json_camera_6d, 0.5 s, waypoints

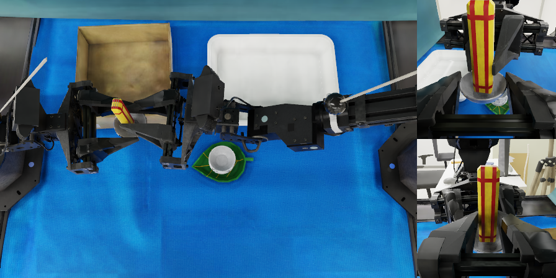R -127 -33 596, -100 -7 4, 8 -95 29, 20. L -131 -27 620, 100 -9 3, 9 96 -28, 53. Camera 798, 0 -28 -96
{"right": {"position": [-0.127, -0.033, 0.596], "rotation": [-0.016, -0.289, -0.957, 0.076, -0.955, 0.287], "gripper": 0.020}, "left": {"position": [-0.131, -0.027, 0.620], "rotation": [0.000, -0.278, -0.960, 0.091, 0.956, -0.277], "gripper": 0.053}}

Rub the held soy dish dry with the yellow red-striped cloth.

{"right": {"position": [-0.122, -0.032, 0.601], "rotation": [-0.028, -0.290, -0.956, 0.075, -0.955, 0.288], "gripper": 0.000}, "left": {"position": [-0.131, -0.028, 0.619], "rotation": [-0.001, -0.278, -0.961, 0.090, 0.957, -0.276], "gripper": 0.013}}
